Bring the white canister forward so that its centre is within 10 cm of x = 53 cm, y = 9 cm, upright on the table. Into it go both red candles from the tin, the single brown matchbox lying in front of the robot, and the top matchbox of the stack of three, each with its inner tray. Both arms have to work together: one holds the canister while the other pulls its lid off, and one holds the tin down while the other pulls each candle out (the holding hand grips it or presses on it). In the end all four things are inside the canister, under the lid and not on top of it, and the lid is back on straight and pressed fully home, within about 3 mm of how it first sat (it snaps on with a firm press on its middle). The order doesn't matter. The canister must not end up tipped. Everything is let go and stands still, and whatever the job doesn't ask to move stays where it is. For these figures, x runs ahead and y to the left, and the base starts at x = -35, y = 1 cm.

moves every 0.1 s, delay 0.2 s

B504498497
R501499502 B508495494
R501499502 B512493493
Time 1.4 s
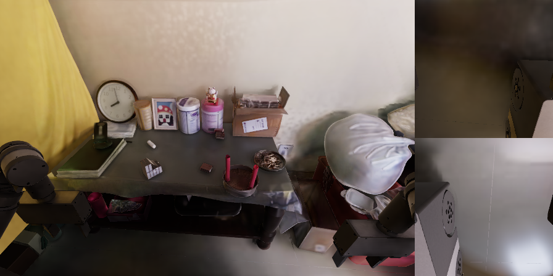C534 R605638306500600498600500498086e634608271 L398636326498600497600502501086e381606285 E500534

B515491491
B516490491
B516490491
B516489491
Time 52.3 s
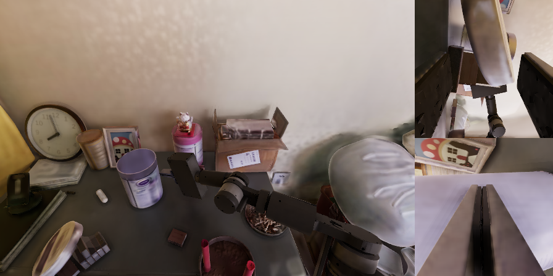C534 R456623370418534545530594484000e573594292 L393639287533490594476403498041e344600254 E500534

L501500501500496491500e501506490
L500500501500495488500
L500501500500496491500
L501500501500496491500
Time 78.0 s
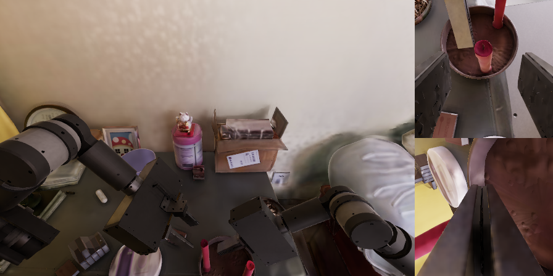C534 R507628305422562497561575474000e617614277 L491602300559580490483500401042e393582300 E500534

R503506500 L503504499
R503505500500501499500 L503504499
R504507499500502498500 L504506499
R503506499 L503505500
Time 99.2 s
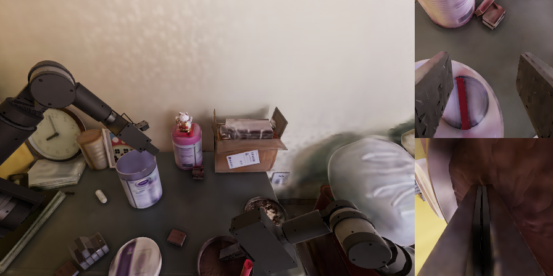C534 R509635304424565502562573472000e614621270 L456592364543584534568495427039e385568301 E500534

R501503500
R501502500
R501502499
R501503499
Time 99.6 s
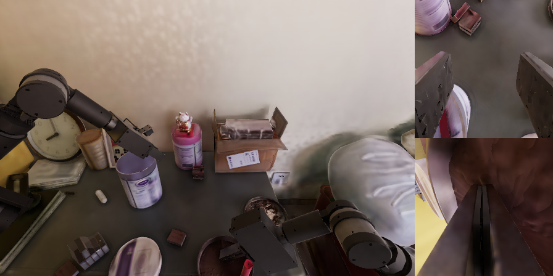C534 R509635304424565502562573472000e614621270 L461592359549581531564491423039e381567300 E500534

R502502500
R502502500
R501503499
R501503499
R501502500
R501502500
R502503499
R502502499
R501502500
R501503500 L519496491502506499500e504496502
R501502499 L566490461507521499500e516485505
R501502499 L608492416510538499500e530473508
R501503500 L617506376509547500500e539465507
R501503500 L563509420504528500500e523478503
R501502499 L541519418501525502500e523479501
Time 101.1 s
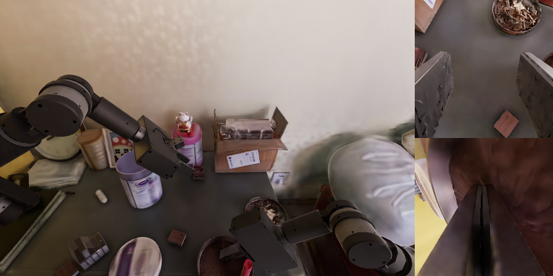C534 R509635304424565502562573472000e614621270 L493590334560578518529499404039e389561302 E500534

R502502499 L540531394499530504500e530474500
R502503500 L524529415498523504500e524480499
R501503500 L506512469500509502500e509492499
R501502499 L501502495
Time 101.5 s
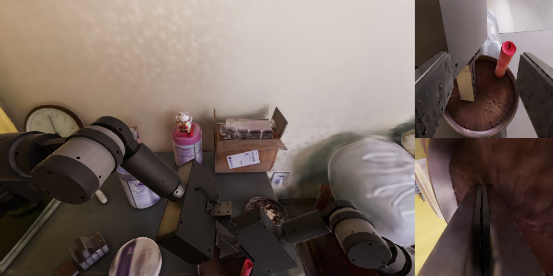C534 R509635304424565502562573472000e614621270 L513600294560579492488500401039e400551302 E500534

R502502499
R502503500
R501502500
R501502499
R502503499
R501503500
R501502500
R502502500
R502503499
R501502499
R501502500
R501503500
R501503499 L509511501e507505501
R502502499 L525533500e522514502
R502502500 L527538497e525517501
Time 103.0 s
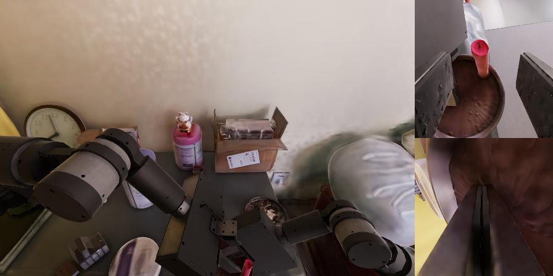C534 R509635304424565502562573472000e614621270 L514602290559580490483500401039e403550302 E500534

R501503500 L514520497e513509500
R501502499 L503504499
R501502500
R501503500
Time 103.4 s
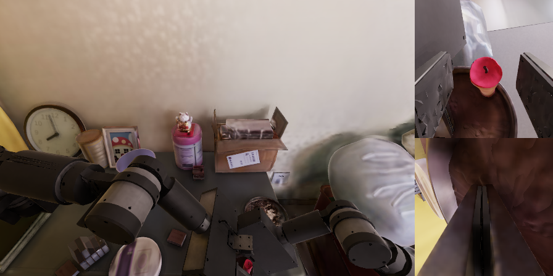C534 R509635304424565502562573472000e614621270 L522613289559580490483500401039e410554303 E500534

R502503499
R502502499
R501502500
R501502500
R502503500
R501503499
R501502499
R502502500
R501502500
R501503499
R502503499 L501500500500500500494
R501502500 L501500499500500500494
R501502500 L501500500500500500488
R502503499 L501500500500500500488
R501503499 L500500499500500500488
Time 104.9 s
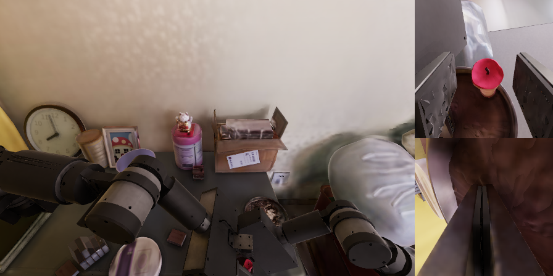C534 R509635304424565502562573472000e614621270 L522613290559580490483500401032e410554303 E500534

R501502500 L500500500500500500488
R502502500 L500494500500500500488
R501503499 L500488500500500500490
R501503500 L500485500500500500491
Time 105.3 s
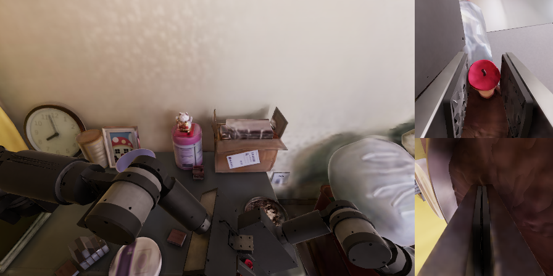C534 R509635304424565502562573472000e614621270 L522613289559580490483500401017e410554303 E500534

R502502500 L501485500500500500494
R502502499 L501492500500500500494
R501502499 L499492500500500500504
R501503500 L498488500
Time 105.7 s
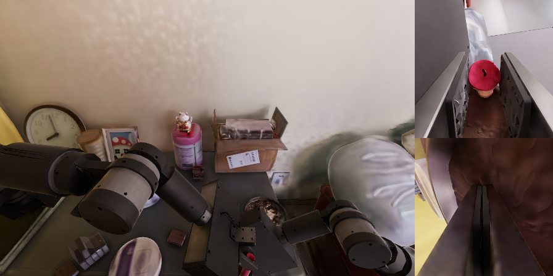C534 R509635304424565502562573472000e614621270 L523607290559580490484500401017e410551302 E500534

R501503500 L497486501
R501502499 L496487502
R502502499 L495488502
R502503500 L493488503
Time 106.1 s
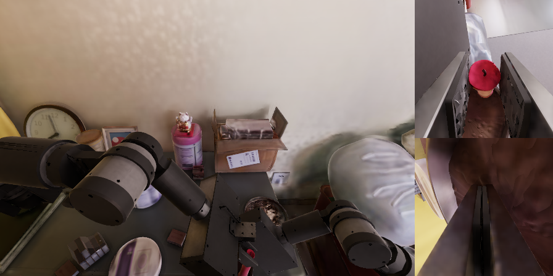C534 R509635304424565502562573472000e614621270 L522602290559580490483500401017e409549302 E500534

R501503500 L492488503
R501502500 L492488503
R501502499 L493489503
R501503499 L493489504
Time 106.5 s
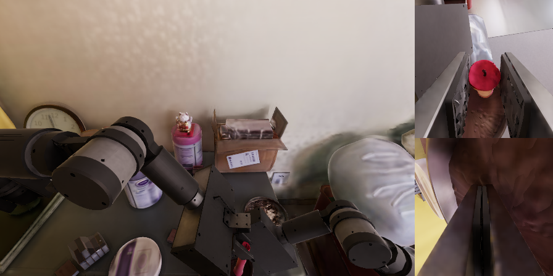C534 R509635304424565502562573472000e614621270 L519597291559580490483500401017e407547302 E500534

R502503500 L495493502
R502502500 L495493502e494493498
R501502499 L493491503
R501503499 L493489503
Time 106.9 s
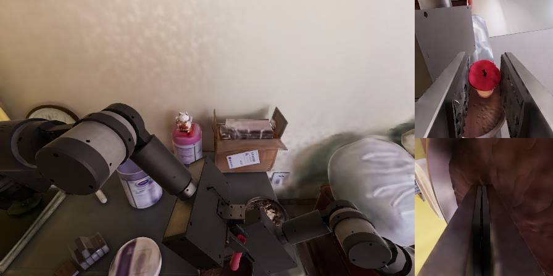C534 R509635304424565502562573472000e614621270 L516593292559580490483500401017e405545301 E500534

R501503500 L492488503
R501502500 L492488503
R502502499 L492489503
R502502500 L496494502
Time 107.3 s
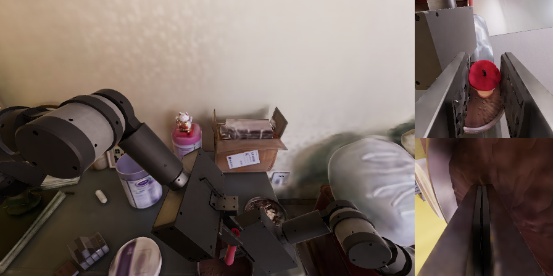C534 R509635304424565502562573472000e614621270 L513589293559580490483500401017e402543301 E500534

R501503500 L496493502
R501503499 L493490503
R501502499 L492489503
R501502500 L492489503
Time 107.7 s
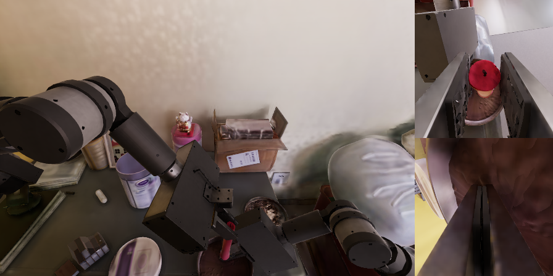C534 R509635304424565502562573472000e614621270 L511585294559580490483500401017e401541300 E500534

R502503500 L496493502
R502503500 L495494502
R501502500 L492492503
R501502499 L490491504
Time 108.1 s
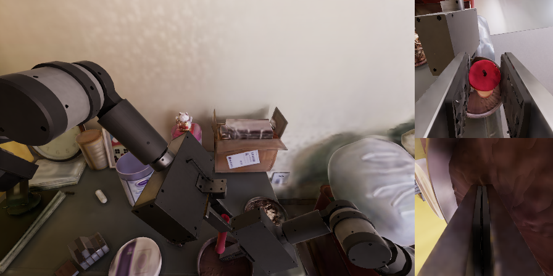C534 R509635304424565502562573472000e614621270 L508581296559580490484500401017e398540300 E500534

R501503499 L490491505
R501503500 L494495503
R502502500 L498499501
R502502500
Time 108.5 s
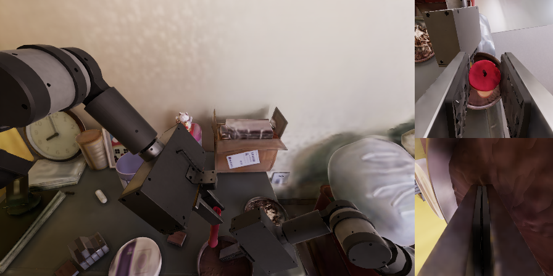C534 R509635304424565502562573472000e614621270 L504578297559580490484500401017e396539300 E500534

R501502499
R501502499
R501503500
R501503500
R502502499
R502502499
R501503500
R501503500
R501502499
R501502500
R501503500
R508487511499503499500e501494508
R523452532499510499500e501481526
R534424543501515500500e500470537
